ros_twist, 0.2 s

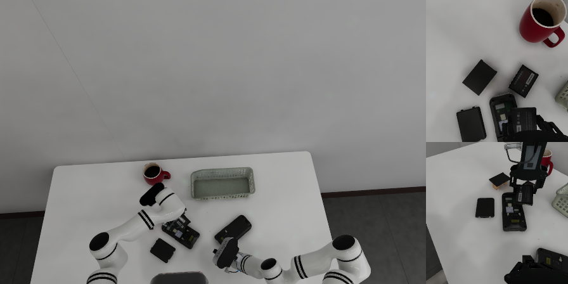R 259 -35 91, 33 48 -82, 83 -56 0, 0. L 395 116 84, 13 2 -99, 70 -71 8, 52. Camera 71 -19 1275, 49 -1 -87, -3 -100 0

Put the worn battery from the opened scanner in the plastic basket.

right_twist: {linear: {x: 0.000, y: 0.000, z: 0.000}, angular: {x: 0.00, y: 0.00, z: 0.00}}
right_gripper: {position: 0.000}
left_twist: {linear: {x: 0.067, y: -0.059, z: 0.087}, angular: {x: 0.13, y: -0.33, z: -0.58}}
left_gripper: {position: 0.042}
